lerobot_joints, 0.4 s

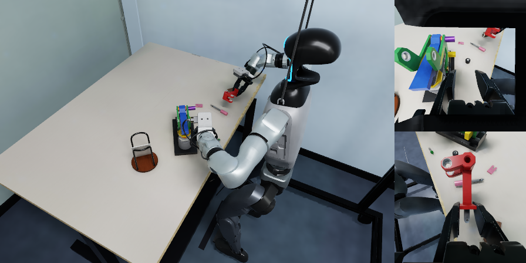R joints -14 -85 19 5 39 5 64, 251 -218 77, 22 64 -74, 94 -33 0, 24. L joints -27 85 -47 -32 -62 3 -10, 248 85 109, 49 -75 -44, -83 -55 2, 39. Camera -94 711 843, 35 -59 -73, -86 -52 1
{"right_j1.pos": -13.6, "right_j2.pos": -84.7, "right_j3.pos": 18.8, "right_j4.pos": 5.2, "right_j5.pos": 39.3, "right_j6.pos": 5.1, "right_j7.pos": 63.9, "right_grip.pos": 29, "left_j1.pos": -26.8, "left_j2.pos": 84.9, "left_j3.pos": -47.2, "left_j4.pos": -32.0, "left_j5.pos": -62.1, "left_j6.pos": 2.9, "left_j7.pos": -10.1, "left_grip.pos": 47}

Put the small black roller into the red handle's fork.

{"right_j1.pos": -18.9, "right_j2.pos": -80.6, "right_j3.pos": 16.7, "right_j4.pos": 4.6, "right_j5.pos": 45.9, "right_j6.pos": 7.6, "right_j7.pos": 65.4, "right_grip.pos": 0, "left_j1.pos": -31.3, "left_j2.pos": 67.4, "left_j3.pos": -54.1, "left_j4.pos": -31.6, "left_j5.pos": -53.9, "left_j6.pos": 14.8, "left_j7.pos": 1.7, "left_grip.pos": 49}
